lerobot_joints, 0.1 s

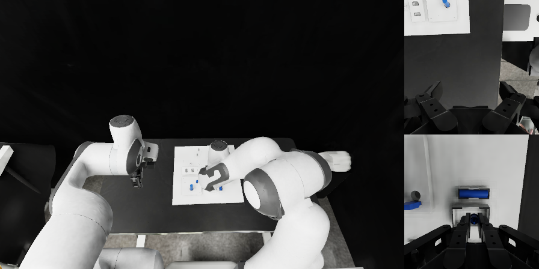R joints 18 11 3 -144 -3 155 67, 427 -79 61, -1 -1 -100, -100 -3 1, 11. L joints 0 -40 -1 -153 0 112 45, 331 247 307, -2 1 -100, -100 1 2, 85. Camera -111 21 1093, 65 -3 -76, -2 -100 2
{"right_j1.pos": 18.0, "right_j2.pos": 11.4, "right_j3.pos": 3.3, "right_j4.pos": -144.5, "right_j5.pos": -2.5, "right_j6.pos": 155.1, "right_j7.pos": 67.3, "right_grip.pos": 13, "left_j1.pos": -0.2, "left_j2.pos": -39.9, "left_j3.pos": -0.9, "left_j4.pos": -152.5, "left_j5.pos": 0.0, "left_j6.pos": 111.9, "left_j7.pos": 44.9, "left_grip.pos": 100}

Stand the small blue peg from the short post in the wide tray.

{"right_j1.pos": 18.4, "right_j2.pos": 13.1, "right_j3.pos": 3.2, "right_j4.pos": -142.7, "right_j5.pos": -2.9, "right_j6.pos": 154.8, "right_j7.pos": 67.6, "right_grip.pos": 0, "left_j1.pos": -0.2, "left_j2.pos": -39.9, "left_j3.pos": -0.9, "left_j4.pos": -152.5, "left_j5.pos": 0.0, "left_j6.pos": 111.9, "left_j7.pos": 44.9, "left_grip.pos": 100}
